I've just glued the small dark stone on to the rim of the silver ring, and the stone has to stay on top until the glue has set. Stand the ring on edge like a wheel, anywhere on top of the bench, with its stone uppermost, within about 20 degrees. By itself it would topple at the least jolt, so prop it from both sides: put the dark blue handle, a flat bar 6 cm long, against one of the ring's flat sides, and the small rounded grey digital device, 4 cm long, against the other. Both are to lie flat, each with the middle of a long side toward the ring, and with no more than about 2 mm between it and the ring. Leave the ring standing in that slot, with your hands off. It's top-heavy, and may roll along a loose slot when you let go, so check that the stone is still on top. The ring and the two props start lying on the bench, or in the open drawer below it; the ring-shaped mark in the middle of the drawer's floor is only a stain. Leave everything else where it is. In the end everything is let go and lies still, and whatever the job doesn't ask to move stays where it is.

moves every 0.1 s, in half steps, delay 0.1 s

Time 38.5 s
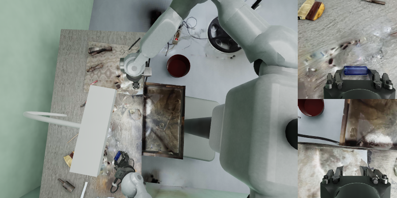C581 R480741313496600500503500400043e543618367 L452753203457587525550499587061e520629130

L519444566500520500490
L531456607503534504490
L548476627502540502490e475514528
L549486621500538500490e470520534
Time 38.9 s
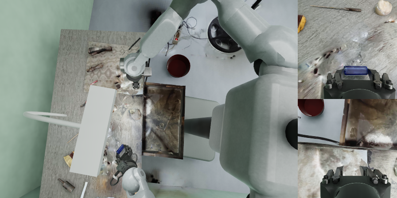C581 R480741313496600500503500400043e543618367 L458745217461587532564500577061e518627132

L549490624502538500490
L547494621502538500490
L546500619502538500490
L544502619502538502490
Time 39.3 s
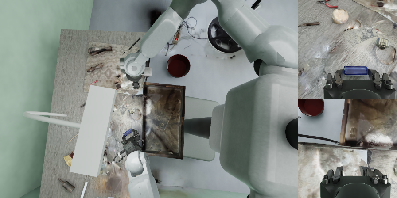C581 R480741313496600500503500400043e543618367 L469744242472587542583499556061e510630141

L533516592500530502490
L521528566500522500490
L509534535498514500490
L501532520500508502490
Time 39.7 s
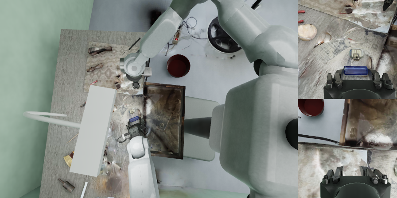C581 R480741313496600500503500400043e543618367 L477748260482586547592499538061e503633153

L497518508
L496506501
L494496501
L494496503
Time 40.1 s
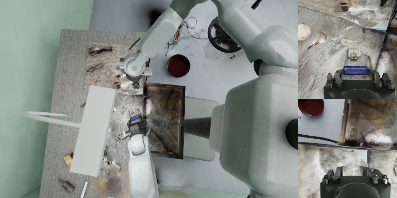C581 R480741313496600500503500400043e543618367 L477752262482586548593499536061e502635156

L494496503
L494496503
L494496503
L496496503
L496496503
L496496503
L496496503
L496496501
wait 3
L497506506
L493512511
L494510513
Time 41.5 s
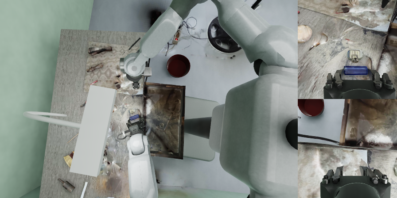C581 R480741313496600500503500400043e543618367 L476752263482586548593500536061e501635157

L495508509
L497504508e489490520
L499504508e487486520
L497504505
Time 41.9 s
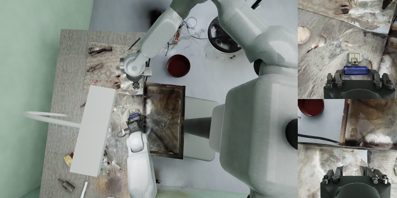C581 R480741313496600500503500400043e543618367 L475753265482586548593499536061e500636160

L496504503
L498504500
hold
hold
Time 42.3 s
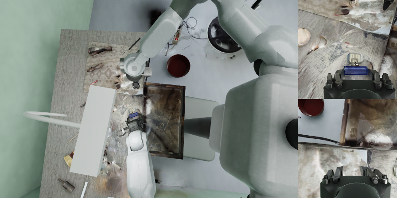C581 R480741313496600500503500400043e543618367 L475753266482586548593500536061e499635162

hold
hold
L502502500498500498516
L502502500498500498516
L500500500500500500512
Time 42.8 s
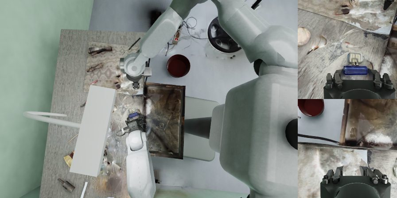C581 R480741313496600500503500400043e543618367 L475754266482586548593499536068e499635162

hold
Le495488507
Le493486509
L501486496
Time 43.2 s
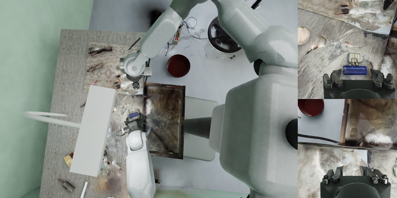C581 R480741313496600500503500400043e543618367 L475754266483586548593499536075e499634162

L503476492
L504460487
L506448485
L507450489
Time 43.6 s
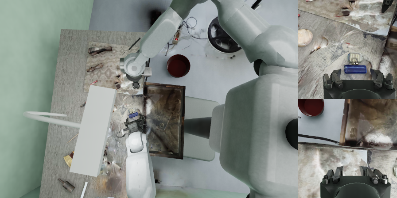C581 R480741313496600500503500400043e543618367 L475748264482586547593499536075e499630160

L507460493
L505478495
L502492500e496488503
Le497492505
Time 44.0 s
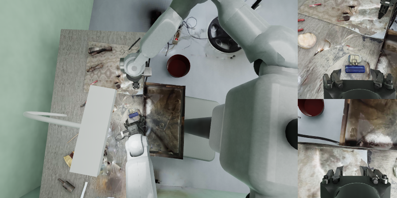C581 R480741313496600500503500400043e543618367 L476742262482586548593499536075e500626157

hold
hold
hold
hold
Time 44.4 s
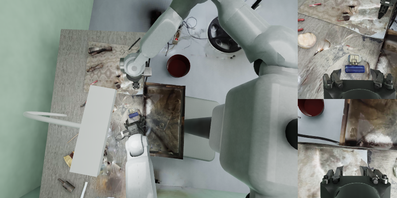C581 R480741313496600500503500400043e543618367 L476742262482586548593499536075e499625157

hold
hold
hold
hold
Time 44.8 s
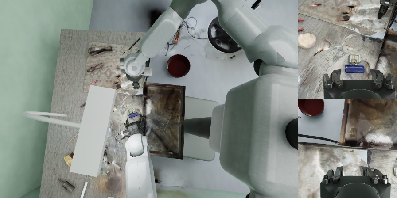C581 R480741313496600500503500400043e543618367 L476742263482586548593499536075e499625157

hold
hold
hold
hold
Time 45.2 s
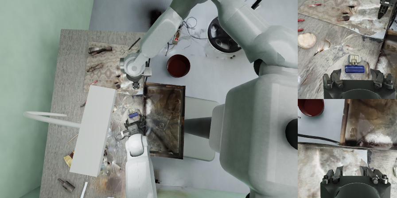C581 R480741313496600500503500400043e543618367 L476742263482586548593499536075e499625157

hold
hold
hold
hold
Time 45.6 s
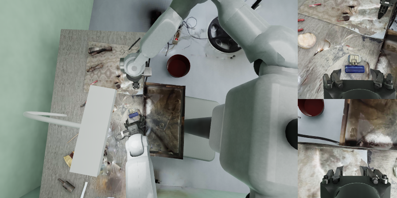C581 R480741313496600500503500400043e543618367 L476742263482586548593499536075e499625157

done
